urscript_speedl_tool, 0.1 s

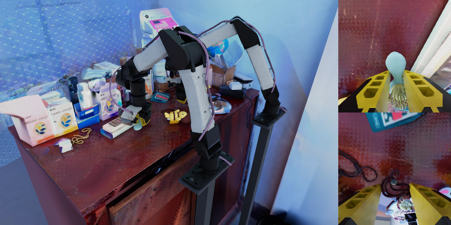R 81 531 1053, -2 100 1, 49 0 87, 56. L -118 532 842, -1 100 3, -93 -2 36, 24. Camera 564, 0 50 87, 100 0 0

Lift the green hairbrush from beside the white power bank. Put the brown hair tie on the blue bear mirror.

speedl(in_tool([0.010, -0.001, -0.068, 0.02, 0.03, 0.00]), a=5) # right
rq_move(133) # right
speedl(in_tool([-0.001, 0.001, -0.073, -0.04, -0.01, 0.01]), a=5) # left
rq_move(220) # left
